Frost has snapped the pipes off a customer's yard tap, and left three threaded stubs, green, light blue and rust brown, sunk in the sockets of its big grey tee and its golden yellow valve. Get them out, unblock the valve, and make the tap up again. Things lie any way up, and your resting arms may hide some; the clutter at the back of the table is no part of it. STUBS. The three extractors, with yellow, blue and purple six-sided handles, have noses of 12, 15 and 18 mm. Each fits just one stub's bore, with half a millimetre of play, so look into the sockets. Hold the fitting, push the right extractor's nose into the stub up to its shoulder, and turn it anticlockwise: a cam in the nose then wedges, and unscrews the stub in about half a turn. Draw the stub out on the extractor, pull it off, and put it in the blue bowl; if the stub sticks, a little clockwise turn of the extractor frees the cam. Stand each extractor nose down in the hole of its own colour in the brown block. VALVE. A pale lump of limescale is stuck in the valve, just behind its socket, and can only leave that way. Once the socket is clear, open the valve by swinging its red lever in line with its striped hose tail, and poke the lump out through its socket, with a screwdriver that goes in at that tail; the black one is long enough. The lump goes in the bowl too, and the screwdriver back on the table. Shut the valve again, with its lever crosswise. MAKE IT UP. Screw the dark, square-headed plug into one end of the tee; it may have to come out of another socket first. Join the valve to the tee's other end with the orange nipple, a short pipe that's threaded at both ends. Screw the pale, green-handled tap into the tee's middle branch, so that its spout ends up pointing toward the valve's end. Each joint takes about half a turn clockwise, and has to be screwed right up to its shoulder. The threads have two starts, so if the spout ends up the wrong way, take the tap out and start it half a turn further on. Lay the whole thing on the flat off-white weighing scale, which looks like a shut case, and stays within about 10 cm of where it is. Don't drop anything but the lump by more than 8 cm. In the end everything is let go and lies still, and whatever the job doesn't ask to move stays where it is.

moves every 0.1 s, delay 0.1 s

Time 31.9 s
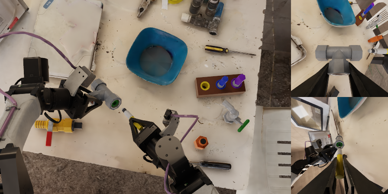C576 R490713288440544567533590471013 L465725306570570517560456433040

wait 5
R498502501
R497504502
R494504504
R493503505
R493500505502499501490
R492499505502499502490
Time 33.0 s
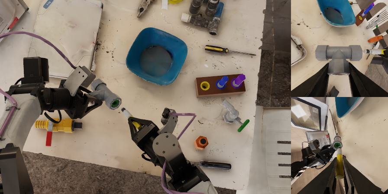C576 R489716289441546566535589470013 L465725305570570517560456434040

R491498505503499502490
R491497505503499502490
R492496504503499502490
R494496503502499502490
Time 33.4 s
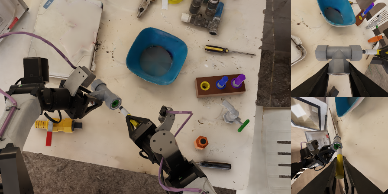C576 R488717291440545566535589470013 L465725305570570516560455434040

R495495502
R496496501
R496496501
R497497500
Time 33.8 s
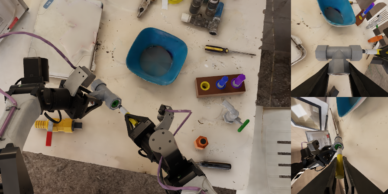C576 R487716291440545566534589471013 L465725305569570516561456434040

R497497500
R497497499
R497498499
R498499499
hold
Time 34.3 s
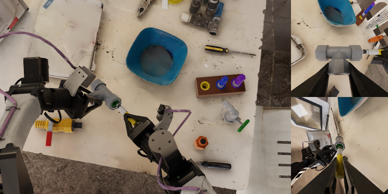C576 R486716291439543566534590472013 L465725305569570517561456434040

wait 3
R499501501
R499502501
R497502503
R496501504
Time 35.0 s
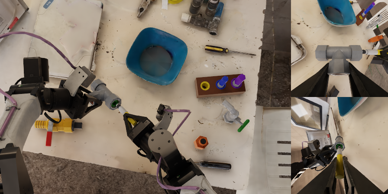C576 R486716292439544566534590472013 L465725305569570517561456434040

R495500505
R495500504
R496500504499501502490
R496500504497502504490
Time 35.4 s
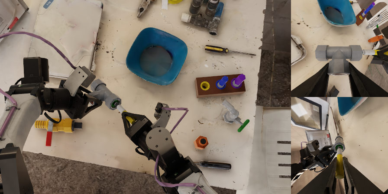C576 R485717293439544566534590472013 L465725305569570517561456434040

R496500505493504508490
R496501505490507512490
R496502505486509515490
R496502505483511518490
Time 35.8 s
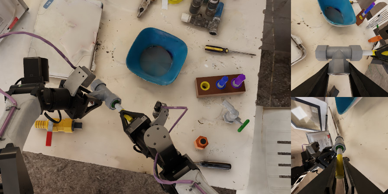C576 R483718294438543566527590466013 L465725305569570517561456434040

R497502505482512519490
R497502505482512519490
R497501505482512519490 L502498498
R497502506482512518490 L502498498
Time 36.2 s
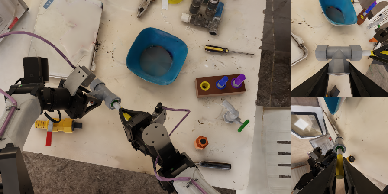C576 R482718295438543565507586450013 L464726306568571517562457434040

R497501505485510515490 L502498498
R498501504488508512490 L502498498
R499501502492505508490 L502498498
R500500502495503505490 L502498499
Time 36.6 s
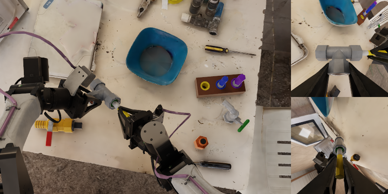C576 R482719296438543565491579439013 L464726306568571517562457434040

R500500501497502503490 L501498499
L501498499
L502498499
L502498499
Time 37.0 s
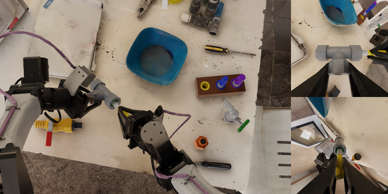C576 R482719297437543565487577438013 L464726306568571517562457434040

L502498499
L501498499
L502498499
L502499499
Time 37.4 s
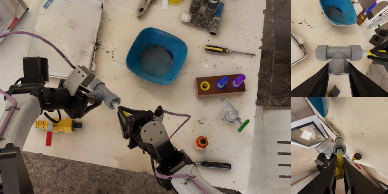C576 R481719297437543565486577437013 L464726306568571517562457434040

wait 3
R501501500510494490490 L501498500498501501490
R501501500519488480490 L501498500497503503490
R501501499527482472490 L501497500495504504490
R502504498530480467490 L501500499493505506490
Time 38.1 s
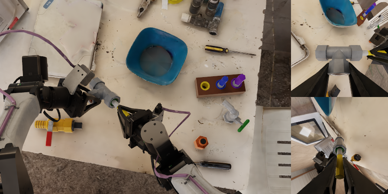C576 R481718297437541566496583445013 L464724307568571517561457434040

R503507496532478464490 L501503497492505508490
R503508495532478462490 L501504496491506509490
R503508494533477461490 L501504495491506510490
R503508494533477461490 L500505494490506510490
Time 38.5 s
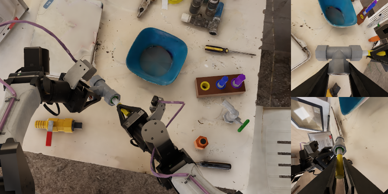C576 R481717298438540567531591474013 L464723308566574511561456434040

R503508493533476461490 L500505493490506510490
R502508493533476460490 L500506492490506510490
R502508492533476460490 L500506492490506510490
R502508492533476461490 L499506491490506511490
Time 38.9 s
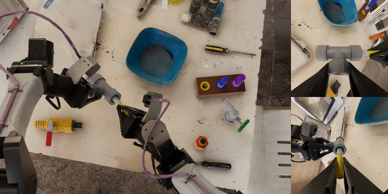C576 R482717298439541568563577511013 L464722309562579505561457433040

R502507492533476461490 L499505491489506511490
R502506491533475461490 L499505491489506511490
R502506491533475461490 L499506490490505509490
R501506490532475462490 L499506490492504508490
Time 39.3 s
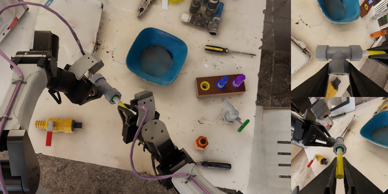C576 R483718299440542568580541545013 L465722310557582498561457433040

R501505490532475462490 L498506489493503506490
R501505490532475462490 L499506489494503506490
R502504490532475462490 L499506490494503505490
R502504490533475462490 L500506490495503505490
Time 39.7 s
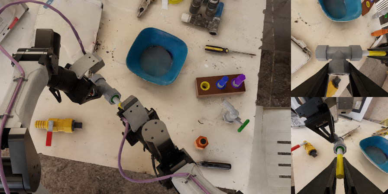C576 R483718298441542569574495567013 L464722310555584496561457434040

R502503490533475462490 L500505490495503504490
R502501491533475463490 L500504491496502503490
R501500491533476464490 L500503492496501501490
R501498491534476464490 L500501493497501500490
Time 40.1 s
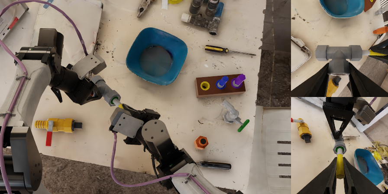C576 R483719298441544568548451573013 L464723309551586494562458433040

R502498492534476464490 L501501494
R502497492535476464490 L501500495
R501496493535476464490 L501500496
R501496493535476465490 L501500496
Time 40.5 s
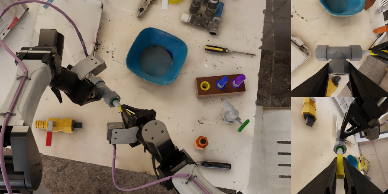C576 R483719297441544568504418557013 L464723309551586492562458434040

R501496493535476465490 L501500497
R501496493535476465490 L501499497
R501496493535476465490 L501499497
R502497493535476464490 L501499497
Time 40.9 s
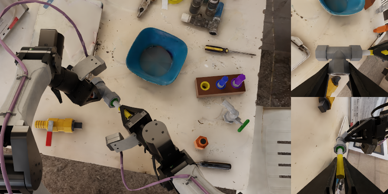C576 R484719297441543568469410530013 L464723308551586492562458434040

R502497492525482474490 L501500498
R503497492516489484490 L501500498
R504496491508494492490
R506496491504496496490
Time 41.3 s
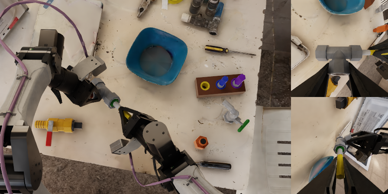C576 R484719297440542568445416504013 L464723308551586491562457434040

R506495490503498497490
R507495491 L500500502
R508495490 L500500503
R509495490 L499501505
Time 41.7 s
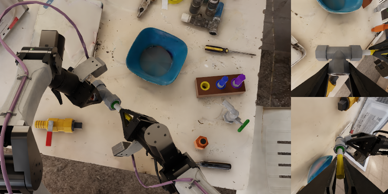C576 R484718295439542567443418500013 L465723306552585489561454435040

R510494489 L498501506
R510494488 L497502507503499502490
R509495489 L495503508504499502490
R508496489 L494503510505499503490
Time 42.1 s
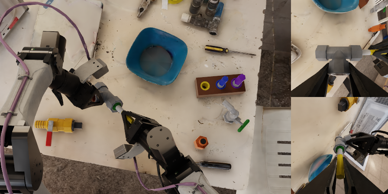C576 R486716294440542568443418500013 L466722305554583487559452435040

R509496489 L493503511505499503490
R508495489500499501490 L493503512505499504490
R508495488 L493502509504499504490
R508496487 L494502507503499503490
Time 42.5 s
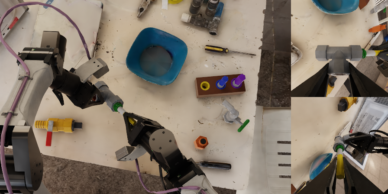C576 R487715292440542568443418499013 L466723306554584489559453434040

R507499488 L495501504501499503490
R507502490 L496500502
R506504491 L497500500
R506505491 L498499500
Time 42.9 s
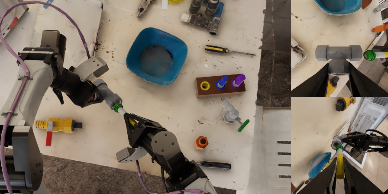C576 R488713292439540568444417498013 L465723307552585490560456433040

R505505491
R505505491
R504503493
R502501496
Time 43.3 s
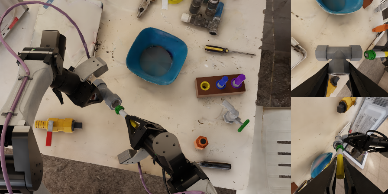C576 R489714290439542567443418499013 L465724307551585491561456433040

R501500498
hold
hold
hold
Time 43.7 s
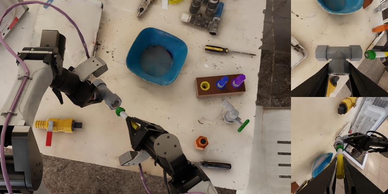C576 R489715289439542567443418499013 L465723307551585490561456434040

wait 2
R504498505500505503490
R507496509499509506490
R513492516499515511490 L500497495502500501490
R517487523500520515490 L499494490503500503490
R520486525500522517490 L497491476507499507490
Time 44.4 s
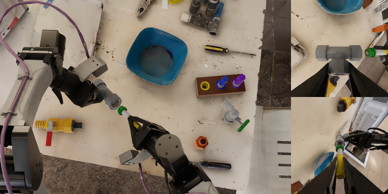C576 R491714291441540570447415504013 L465723307551586491561456434040

R521486525500522518490 L496489464511498511490
R516491519500517515490 L496492469509498510490
R517491518500518516490 L500501480513497512490
R519490518500519518490 L501514489516495514490
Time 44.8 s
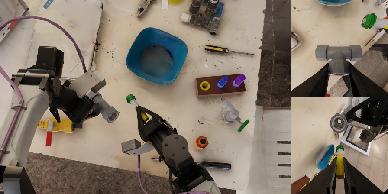C576 R496710296449532580461409512013 L463718297545590499565466432040

R523488519501521520490 L504523494519492515490
R526487520502522522490 L505521505522491514490
R526486518502521522490 L506516520527488511490
R527485517503520523490 L507512527530486509490
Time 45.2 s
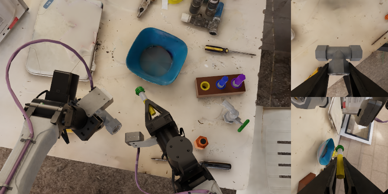C576 R502708300458525587479404517013 L466724289533594511571483431040

R528483516504520525490 L508506527532484505490
R529483515504521526490 L509500527533483502490
R529484512505520526490 L509493528534482498490
R529482511506519526490 L509488528534482496490
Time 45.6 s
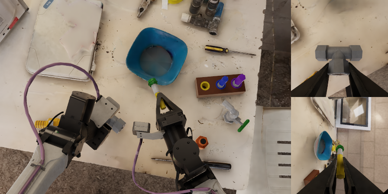C576 R509704303470515594502401517013 L469730289525591533578502437040

R529484509506518525490 L509482527534482492490
R529484508506517525490 L509478525535481489490
R523486506505514520490 L509476526534481486490
R517490504504510515490 L510474527534481484490
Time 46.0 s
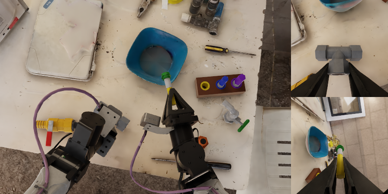C576 R517700305482506598524403511013 L472731288524581554584510447040

R511494503503507510490 L514478538533481481490
R507497502502505507490 L519481547533481479490
R506498502502504505490 L520488549532483479490
R505500502502504504490 L518486545531485479490
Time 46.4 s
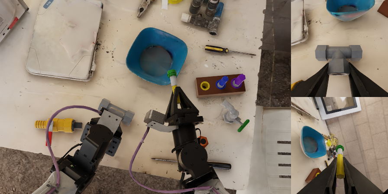C576 R519698306486503599532405507013 L475736292524570568591508459040

R504500502501504503490 L515480539530487481490
R504501502501503503490 L508483528525489484490
R502498501 L502485518520491489490
L497487512516492492490
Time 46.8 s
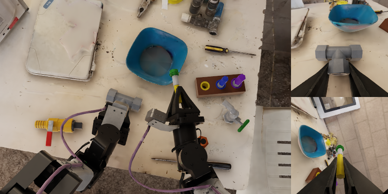C576 R520699306489502599534406505013 L481739301527555579594501467040

L496488508514493494490
L495490505512494495490
L495492503510495496490
L494495501508496497490
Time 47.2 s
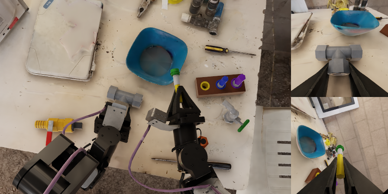C576 R520698306490501600536407504013 L482740303526548583595500470040

L494497500507496498490
L494497499506496498490
L494498498504496499490
L493498497503497499490
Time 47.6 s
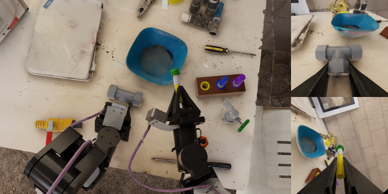C576 R520698306490501600536407504013 L482740304527545585596499470040

L493498497503497500490
L494498497503497500490
L494498496503497500490
L493498496503497500490
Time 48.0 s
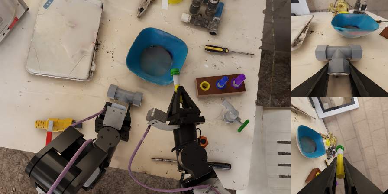C576 R520698306490501600536407504013 L482740304527545585596499471040

L493498497503497500490
L494497498502497500490
L496497500
L498497500
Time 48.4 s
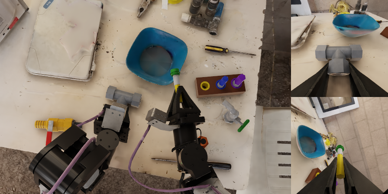C576 R520698306490501600536407504013 L481741303526544586596500472040

L499497501
L500497501
L501497502
L501497502
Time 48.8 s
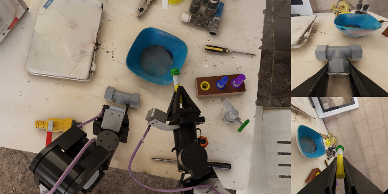C576 R520698306490501600536407504013 L480741303524544587596500473040

L501497502
L501497502
L501497502
L501497501
L502497501
L502498501501500499522
L501498501501500499522
L501497501501500499520
hold
